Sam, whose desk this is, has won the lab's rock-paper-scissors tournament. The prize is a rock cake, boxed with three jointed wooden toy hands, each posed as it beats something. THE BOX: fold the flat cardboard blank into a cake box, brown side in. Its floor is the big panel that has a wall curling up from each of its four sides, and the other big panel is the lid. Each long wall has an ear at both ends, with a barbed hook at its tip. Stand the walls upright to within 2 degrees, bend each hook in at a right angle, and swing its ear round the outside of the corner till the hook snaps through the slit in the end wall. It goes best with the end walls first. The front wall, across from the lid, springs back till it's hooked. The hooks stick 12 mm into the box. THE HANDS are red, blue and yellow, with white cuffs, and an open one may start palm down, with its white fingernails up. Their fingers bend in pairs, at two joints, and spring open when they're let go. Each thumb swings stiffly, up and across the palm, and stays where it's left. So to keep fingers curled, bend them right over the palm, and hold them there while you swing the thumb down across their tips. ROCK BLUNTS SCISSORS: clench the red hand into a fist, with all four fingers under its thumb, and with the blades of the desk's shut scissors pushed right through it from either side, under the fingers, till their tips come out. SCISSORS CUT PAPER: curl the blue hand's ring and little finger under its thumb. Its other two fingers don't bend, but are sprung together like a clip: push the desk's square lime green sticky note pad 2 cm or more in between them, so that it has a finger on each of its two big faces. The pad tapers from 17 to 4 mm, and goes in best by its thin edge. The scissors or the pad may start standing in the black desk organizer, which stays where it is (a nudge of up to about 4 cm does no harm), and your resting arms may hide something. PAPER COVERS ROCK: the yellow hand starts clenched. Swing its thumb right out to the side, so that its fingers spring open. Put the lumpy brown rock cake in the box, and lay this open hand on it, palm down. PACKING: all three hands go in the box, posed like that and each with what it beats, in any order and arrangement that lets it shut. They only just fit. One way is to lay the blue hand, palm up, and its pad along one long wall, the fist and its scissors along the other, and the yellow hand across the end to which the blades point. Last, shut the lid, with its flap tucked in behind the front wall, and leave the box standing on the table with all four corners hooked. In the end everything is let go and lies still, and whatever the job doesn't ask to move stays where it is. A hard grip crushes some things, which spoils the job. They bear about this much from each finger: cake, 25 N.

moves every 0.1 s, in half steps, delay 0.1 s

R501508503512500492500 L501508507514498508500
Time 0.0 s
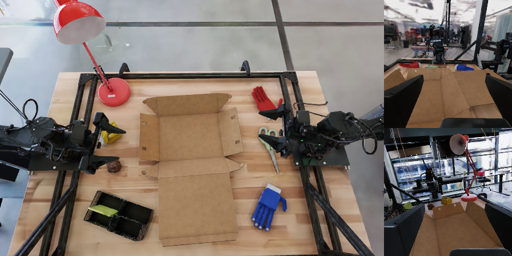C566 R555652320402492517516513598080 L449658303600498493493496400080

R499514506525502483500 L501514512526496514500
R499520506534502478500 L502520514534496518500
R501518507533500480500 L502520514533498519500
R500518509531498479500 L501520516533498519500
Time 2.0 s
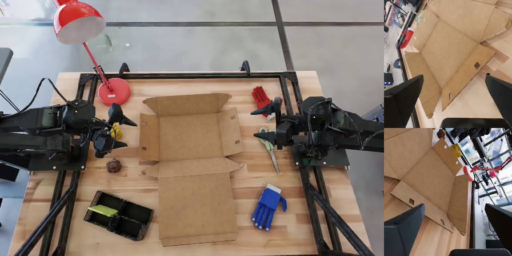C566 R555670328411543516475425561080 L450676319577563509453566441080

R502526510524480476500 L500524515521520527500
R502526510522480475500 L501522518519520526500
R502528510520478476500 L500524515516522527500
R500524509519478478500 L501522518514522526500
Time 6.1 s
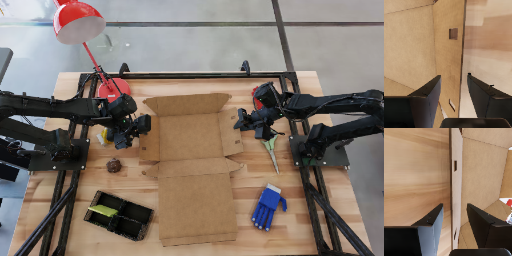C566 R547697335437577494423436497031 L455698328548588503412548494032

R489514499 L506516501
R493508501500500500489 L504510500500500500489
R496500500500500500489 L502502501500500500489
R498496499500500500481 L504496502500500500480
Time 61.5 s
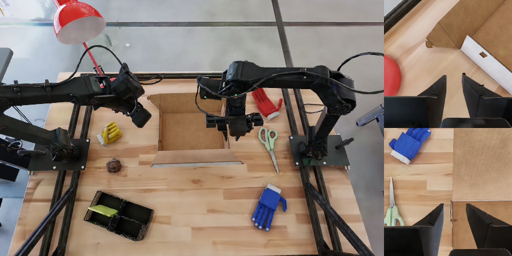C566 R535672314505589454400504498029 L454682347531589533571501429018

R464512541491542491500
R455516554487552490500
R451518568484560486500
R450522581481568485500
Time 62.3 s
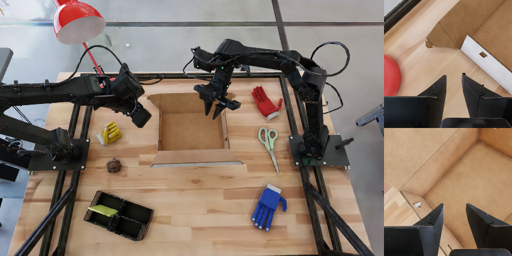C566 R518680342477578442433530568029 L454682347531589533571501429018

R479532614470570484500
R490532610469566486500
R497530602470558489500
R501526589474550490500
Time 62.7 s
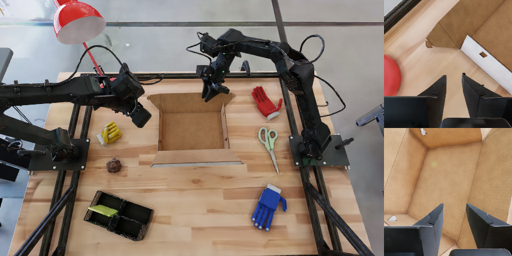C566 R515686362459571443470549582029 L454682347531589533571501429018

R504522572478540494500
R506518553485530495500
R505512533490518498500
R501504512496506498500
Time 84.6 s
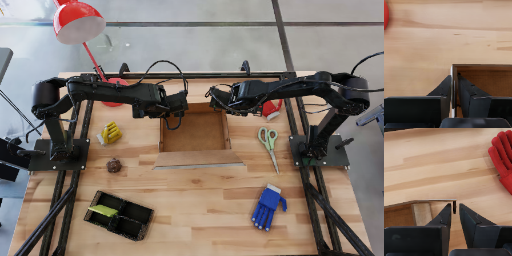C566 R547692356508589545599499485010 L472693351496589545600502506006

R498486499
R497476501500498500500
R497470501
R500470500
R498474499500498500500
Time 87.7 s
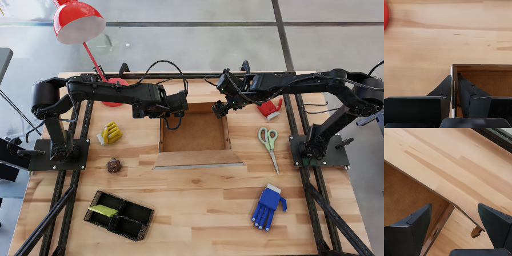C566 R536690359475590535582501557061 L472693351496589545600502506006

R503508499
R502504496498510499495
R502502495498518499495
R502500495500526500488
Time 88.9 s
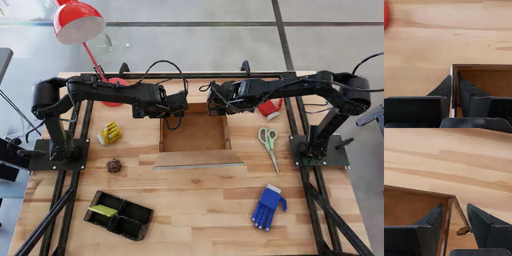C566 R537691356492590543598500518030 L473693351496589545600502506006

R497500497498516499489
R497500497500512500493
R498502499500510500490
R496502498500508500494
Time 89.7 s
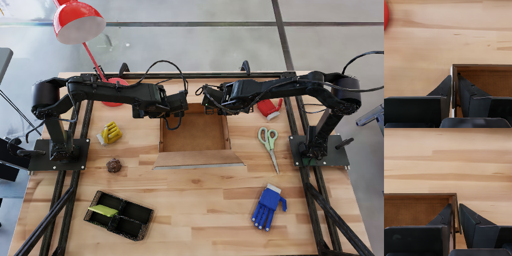C566 R536691355498590544600500504008 L473693351496589545600502506006

R500502500501500498495
R498500499500500500495
R500502500500500500495
hold
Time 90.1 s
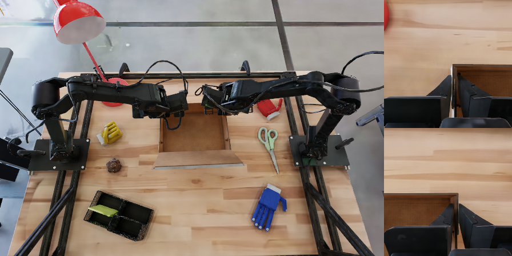C566 R536691355498590544600500504005 L472693351496589545600502506006

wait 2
R500498500500500500517 L498498499500500500518
R500496500500500500517 L500496500500500500518
R500484500500500500514 L500486500500500500514
R500474500 L503474499
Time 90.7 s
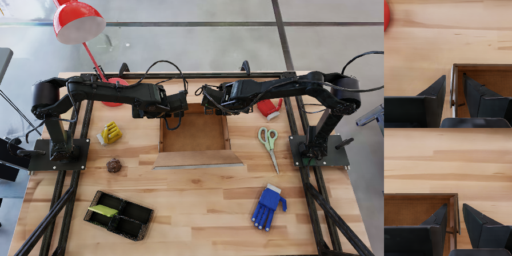C566 R536691355498590544600500504020 L472693351495589544600503506020

R498468499 L500468500
R498468499 L500468500
R498468499 L500468500
R498480499 L502480501
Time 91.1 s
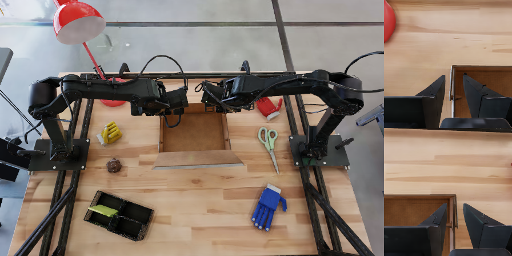C566 R536685355499590544600499504021 L472687351495589544600503505022

R498492499500500500512 L502492501
R500498500500500500512
R500496500499500502540
R500498500499500502540
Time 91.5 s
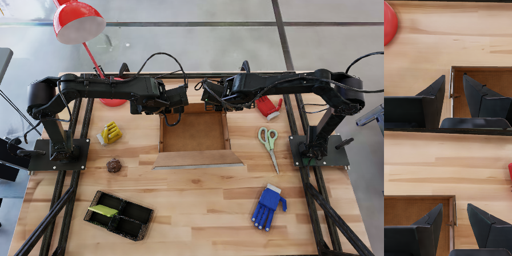C566 R536684355499590544600499504038 L472685351495589545600502505022

R498498499500500500533
R498498499500500500514
hold
hold
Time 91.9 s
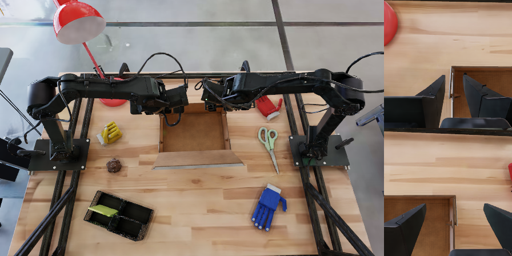C566 R536683355499590544600499504077 L472685351495589545600502505022

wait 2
R502498490498494499500
R507488466495480496500
R514478432490458493500
R524470403487440490500
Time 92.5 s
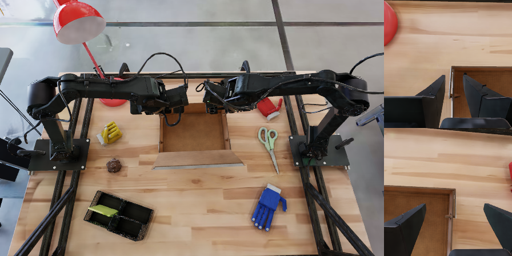C566 R537682351496591542599499514077 L472685351495589545600502505022

R540470384484426486500
R554470377483418488500
R567472377483412488500
R575480389486412492500
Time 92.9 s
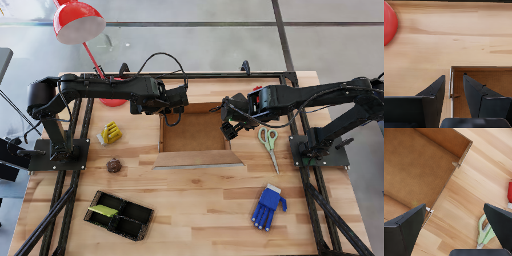C566 R544676331486595528583496555077 L472685351495589545600502505022

R577486403488418492500
R572492425490430493500
R558494445493446497500
R536498470496466498500
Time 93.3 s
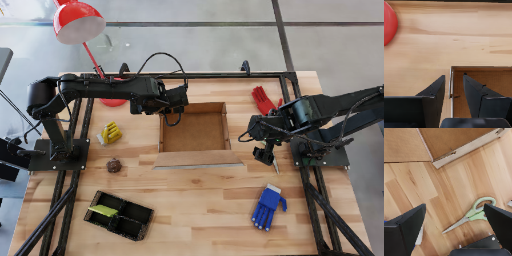C566 R560672311480598508536500593077 L473685351496589545600502505022

R515500487498486499500
R503500497
hold
hold
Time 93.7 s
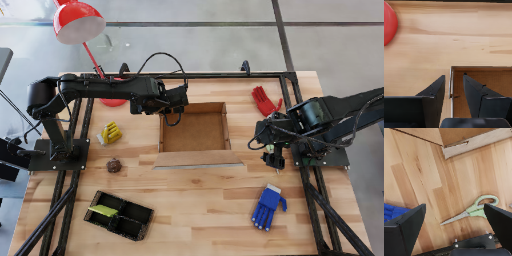C566 R563672308480598504526501597077 L473685351496589545600502505022

hold
R500504496498494499500
R497512479496480498500
R493524457495462498500
R495536438494446499500
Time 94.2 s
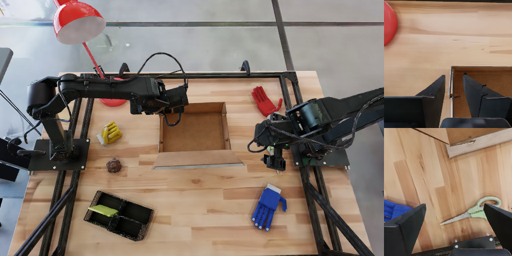C566 R562673305480598501518503598077 L473685351496589545600502505022

R497544424491432500500
R504548414489422499500
R513550409488418501500
R524550410488416503500
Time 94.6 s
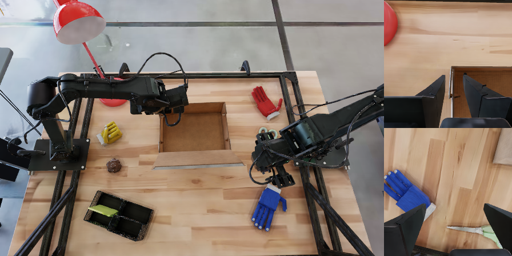C566 R562682290484598485470509595077 L473685351496589545600502505022

R530546415487418505500
R535540424487426505500
R535534437489438506500
R529526456491454505500
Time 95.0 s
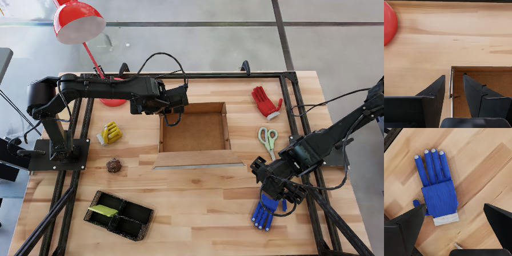C566 R568691274493595469425516565077 L473685351496589545600502505022

R519516473494470504500
R509506491497488501500
hold
hold
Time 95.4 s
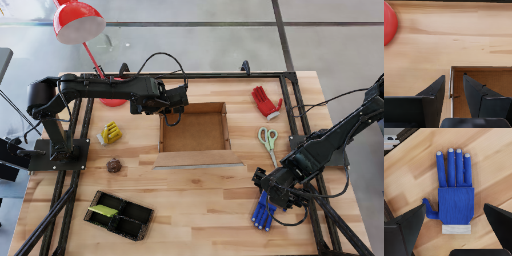C566 R571694269497594465415516550077 L473685351496589545600502505022

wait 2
R497510497
R496516494
R494518493
R494518493
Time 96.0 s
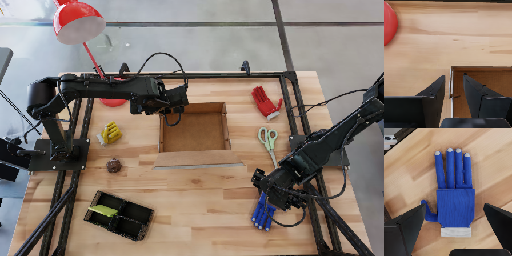C566 R571695268497594465415516550077 L473685351496589545600502505022

R496516494
R496514494
R498512495502498501500
R497506497
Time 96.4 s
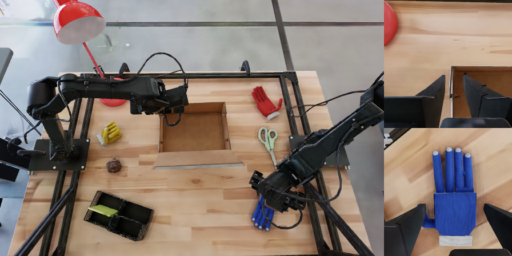C566 R570699267498594465415516550077 L473685351496589545600502505022

R497506497
R497508497
R497510497
R499510497
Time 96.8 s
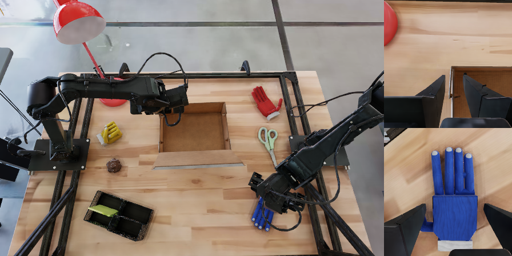C566 R570700266497594465414516549077 L473685351496589545600502505022

R499508497
R499508497
R499510497
R500508496
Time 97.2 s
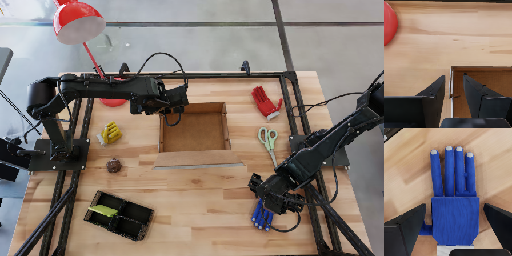C566 R570702266498594465414516549077 L473685351496589545600502505022

R499506497
R499506497
R499508497
R499508497
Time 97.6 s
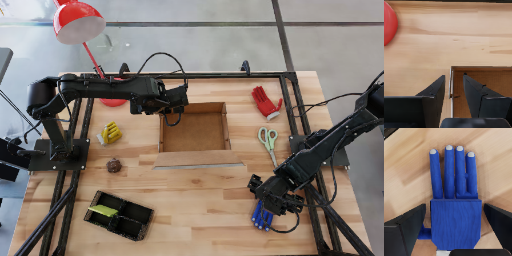C566 R570704265498594465414516549077 L473685351496589545600502505022

R499506497
R499504497500500500460
R500502500500500500460
R500500500500500500460
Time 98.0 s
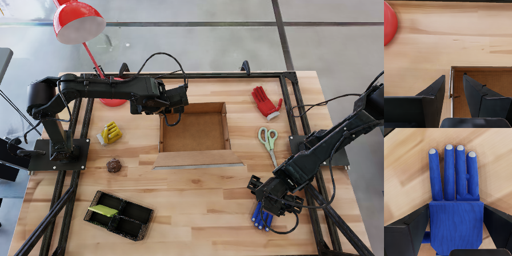C566 R570705265498594465414516549063 L473685351496589545600502505022

R500500500500500500460
R500500500500500500460
R500500500500500500460
hold
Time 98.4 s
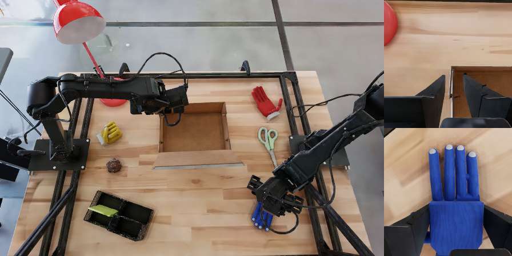C566 R570705265498594465414516549061 L473685351496589545600502505022

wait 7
R500488500
R500476500
R496468498
R496468498
R498466499
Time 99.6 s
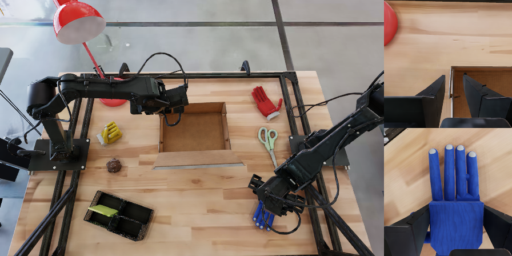C566 R570701265498594466415516549061 L473685351496589545600502505022

R498480499
R499492497
hold
hold
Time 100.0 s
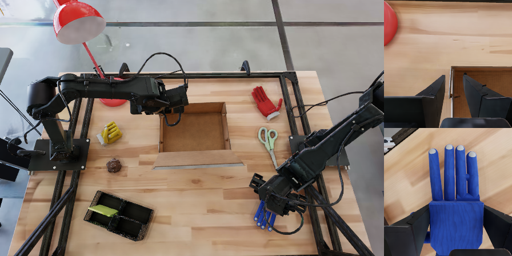C566 R570698265498594466414516549061 L473685351496589545600502505022

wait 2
L510494498502500495500
L534478489506502483500
L566452475510504463500
L596424458512506446500
L613394441512508431500
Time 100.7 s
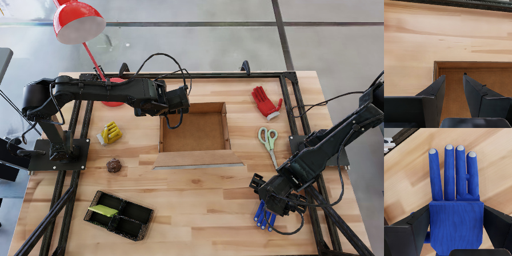C566 R570698265498594466414516549061 L481679348512587549599485503022

L618362420508508420500
L608334402501510410500
L590310385495510405500
L562296379486512406500
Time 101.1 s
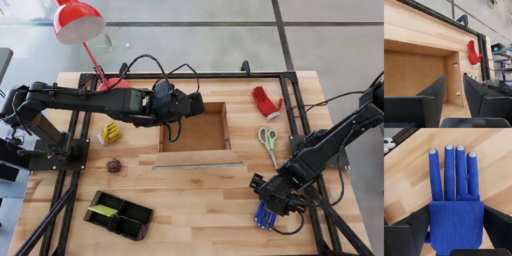C566 R570697265498594466414516549061 L502655334553569550580441497022

L531292380480514409500
L502298389475514416500
L480318405472514428500
L468350426472514441500
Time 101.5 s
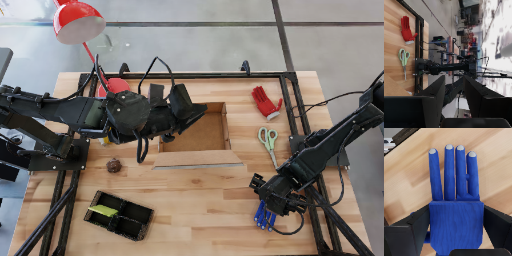C566 R570697265498594466414516549061 L509609307590523536523403503022

L468388450479510455500
L478434472487506474500
L489474491494502489500
L498496499
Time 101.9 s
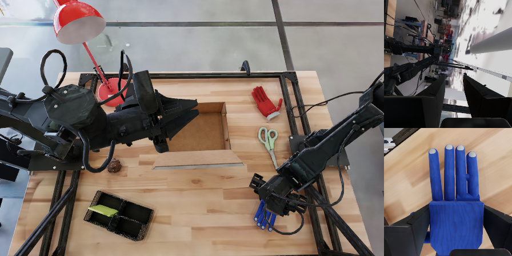C566 R570697265498594466414516549061 L504590298596502529497401515022

hold
hold
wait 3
L506508492501500503500
L522528466503500503500
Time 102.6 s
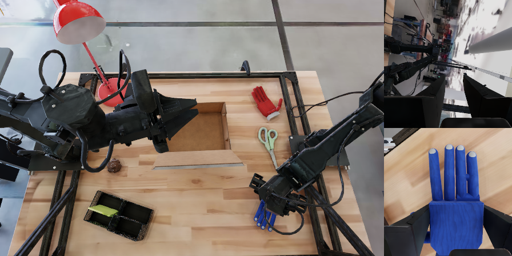C566 R570697265498594466414516549061 L504589298596501529496401516022

L540558432507498503500
L548588399511496505500
L543616372515494507500
L526638351515494507500
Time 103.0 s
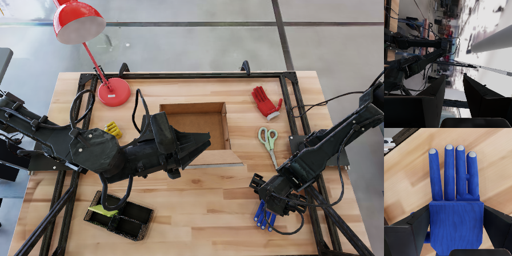C566 R570697265498594466414516549061 L512603282595502530499401510022

L502654342516494507500
L474660345516494507500
L450658359516494507500
L432648379515494507500
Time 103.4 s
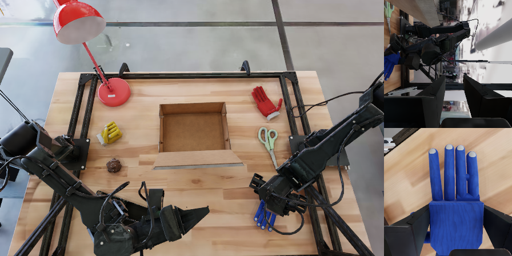C566 R570697265498594466414516549061 L510634251594503534504400499022

L428628408513496506500
L439596437511496505500
L460560466507498503500
L483524488
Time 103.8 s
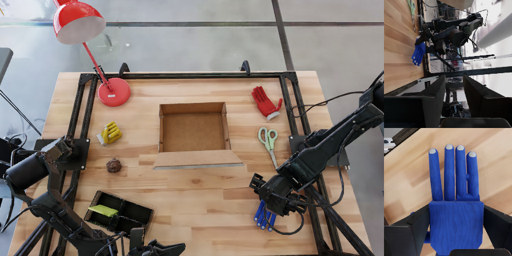C566 R570697265498594466414516549061 L497657234593503537507401490022

L496504498
hold
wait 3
R496502500499504502490
R481502498500510509490
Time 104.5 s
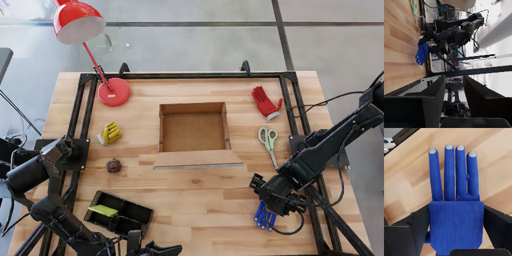C566 R570698265498594466415516549061 L496659233593503537507401489022

R462502496500520515490
R446498493498530523490
R434492490495540531490
R426484488490546535490
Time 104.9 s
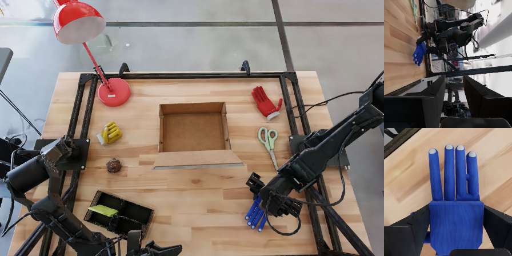C566 R562698264481592466422506562061 L496659233593503537507401489022

R422474488483552536490
R423464491476554538490
R428456494471556540490
R436448495467554538490
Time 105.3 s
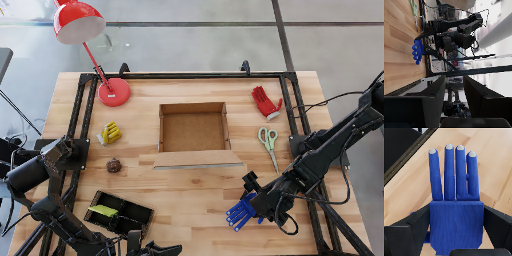C566 R547693261447579469448498586061 L496659233593503537507401489022

R446446497463550534490
R457448502463544529490
R469454506467536524490
R480464506474526519490
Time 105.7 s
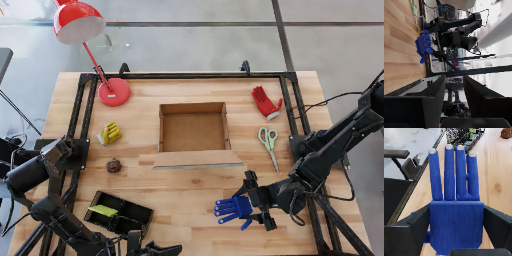C566 R537683261422557475478512597061 L496659233593503537507401489022

R488478503484516510490
R495490502493508506490
R498496499
hold
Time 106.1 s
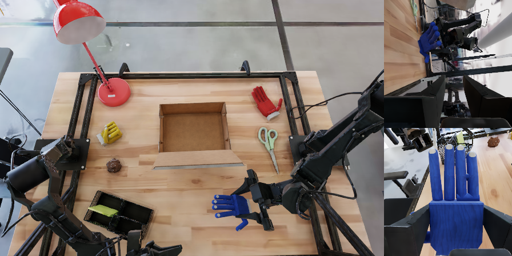C566 R535679262416549478487520597061 L496659233593503537507401489022

hold
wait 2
R495494498497502501490
R479482493489510506490
R458464485476520513490
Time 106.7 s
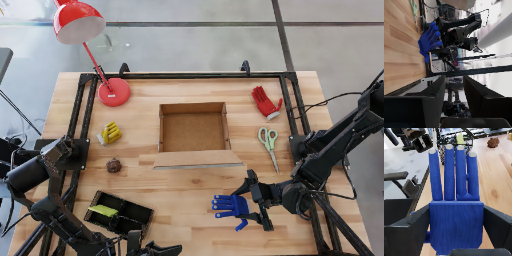C566 R535679261416549479487520597061 L496659233593503537507401489022

R444452479464528521490
R434440476454534528490
R429436477445538530490
R430438481437542533490
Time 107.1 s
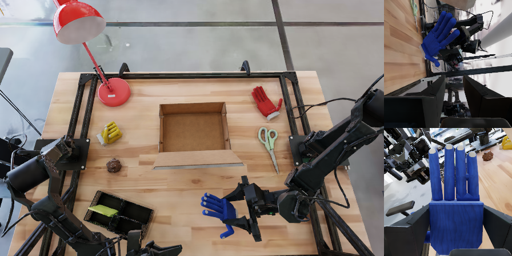C566 R523669257406530487502545589061 L496659233593503537507401489022

R436444486431542535490
R445454490429540536490
R454464494427536535490
R464476501430532532490
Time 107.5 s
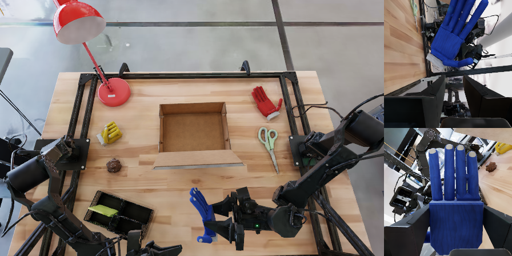C566 R510659254400505508509582557061 L496659233593503537507401489022

R476488504438526531490
R484498506446522526490
R489502504460516519490
R495500502475510511490
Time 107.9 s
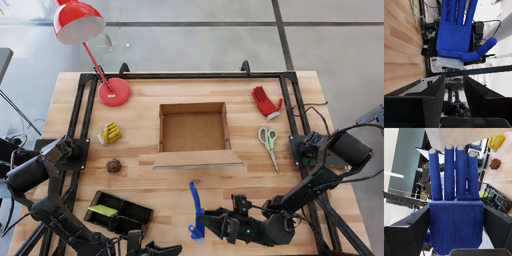C566 R505658254404493527498598519061 L496659233593503537507401489022

R497500501489504504490
hold
hold
hold
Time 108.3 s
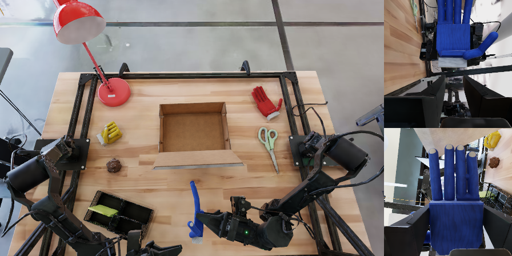C566 R505658254405492530495599512061 L496659233593503537507401489022

hold
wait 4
L512500508501500498520
L525498513499502497520
L532500517499502497532
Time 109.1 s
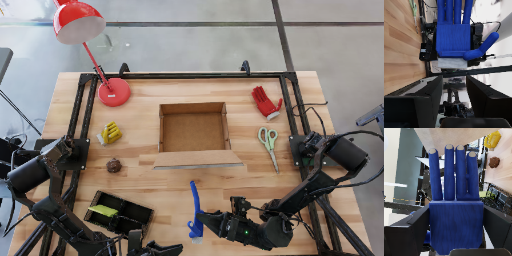C566 R505658254405492530495599512061 L497659234593502537507401489034

L530500516502502496522
L527500512501502498518
L525498512501500498508
L521498507
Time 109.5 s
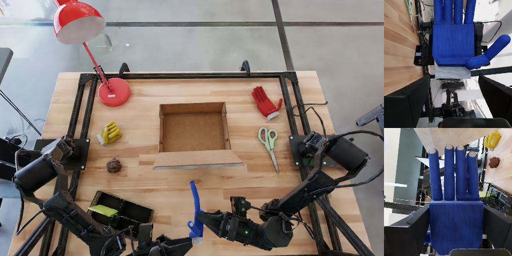C566 R505658254405492530495599512061 L503659237593501536505401488063

L516500507
L511500505
L510498502
L510498502
